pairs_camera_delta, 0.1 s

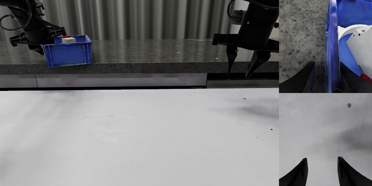R 239 -54 483, 0 74 67, 95 21 -24, 35. L -307 -143 662, -13 36 92, 93 -28 24, 24. Camera 252, -1 -92 -38

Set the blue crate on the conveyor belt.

R: position x=+0 y=+0 z=+0 grip=-1 | L: position x=+7 y=-7 z=-7 rotation rx=-0.2 ry=+0.0 rz=+0.8 grip=-1
